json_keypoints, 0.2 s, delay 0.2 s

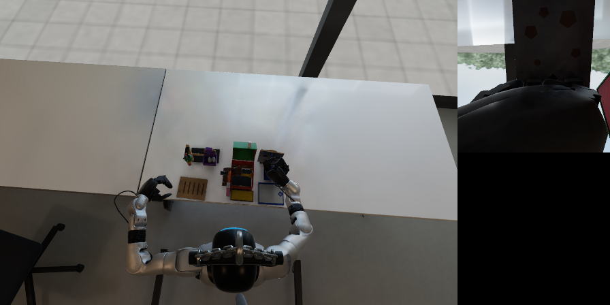R 426 -196 170, 95 -18 -27, 19 98 2, 24, tips -29 66 134, -28 93 125, -56 38 53. L 259 265 184, 3 -87 -49, 100 4 -1, 21, tips 29 68 127, 29 96 124, 58 42 50. Camera 26 15 1137, 40 1 -92, 3 -100 0
{"right": {"points": [312.0, -175.0, 201.9, 421.4, -217.6, 169.1, 429.7, -174.7, 170.0], "thumb": [-29.4, 65.7, 133.8], "index": [-27.9, 93.4, 125.3], "middle": [-56.1, 38.5, 53.1]}, "left": {"points": [255.1, 368.9, 243.7, 279.2, 265.5, 184.1, 238.1, 263.7, 184.7], "thumb": [28.6, 68.0, 127.3], "index": [29.2, 96.0, 123.8], "middle": [58.3, 42.5, 50.4]}}

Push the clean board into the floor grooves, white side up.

{"right": {"points": [278.9, -176.4, 199.3, 379.5, -226.4, 148.1, 393.4, -170.5, 153.5], "thumb": [-29.6, 63.2, 134.3], "index": [-28.4, 95.2, 125.8], "middle": [-56.1, 38.5, 53.0]}, "left": {"points": [255.0, 369.0, 243.7, 282.2, 265.7, 184.2, 235.4, 263.6, 184.8], "thumb": [28.5, 68.8, 127.1], "index": [29.0, 95.1, 123.5]}}
